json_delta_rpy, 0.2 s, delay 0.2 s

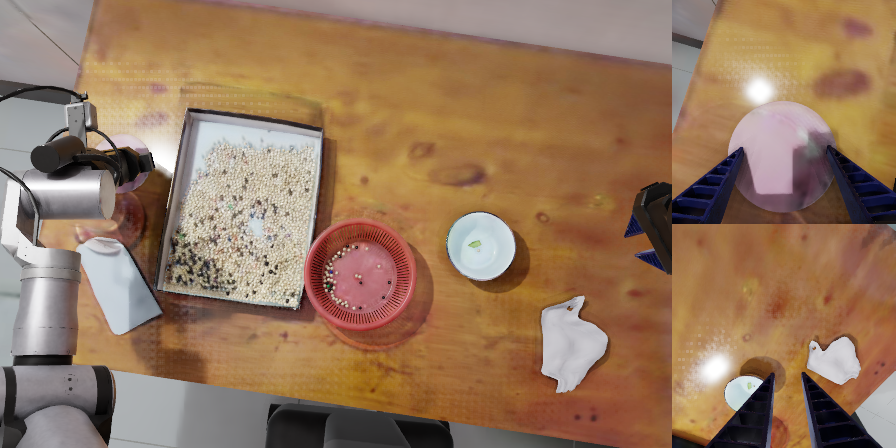R 374 -339 194, 4 -8 -100, -87 -50 0, 28. L 472 477 12, 46 12 -88, 26 -97 0, 83. Camera 221 70 1002, 17 2 -98, 10 -100 0

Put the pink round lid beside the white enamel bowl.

{"right": {"grip": 0.28}, "left": {"position": {"x": -1.2, "y": -3.8, "z": 27.5}, "rotation": {"roll": 0.0, "pitch": 0.0, "yaw": -0.7}, "grip": 0.74}}
